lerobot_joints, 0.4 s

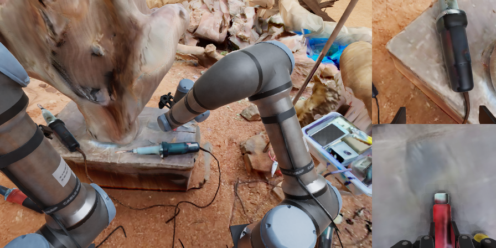R joints -62 -137 -99 -22 97 -30, 649 -68 22, 13 20 -97, 85 -53 0, 22. L joints -43 -102 -138 -15 71 11, 468 480 161, 41 -4 -91, 49 -83 26, 88. Camera -113 1 886, 66 -13 -74, -13 -99 6
{"right_j1.pos": -62.1, "right_j2.pos": -137.2, "right_j3.pos": -99.3, "right_j4.pos": -21.8, "right_j5.pos": 97.1, "right_j6.pos": -29.5, "right_grip.pos": 25, "left_j1.pos": -42.8, "left_j2.pos": -101.5, "left_j3.pos": -137.7, "left_j4.pos": -15.1, "left_j5.pos": 70.9, "left_j6.pos": 11.4, "left_grip.pos": 100}

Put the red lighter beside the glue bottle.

{"right_j1.pos": -62.1, "right_j2.pos": -137.3, "right_j3.pos": -99.0, "right_j4.pos": -21.8, "right_j5.pos": 97.1, "right_j6.pos": -29.5, "right_grip.pos": 44, "left_j1.pos": -42.8, "left_j2.pos": -101.5, "left_j3.pos": -137.7, "left_j4.pos": -15.1, "left_j5.pos": 70.9, "left_j6.pos": 11.4, "left_grip.pos": 100}
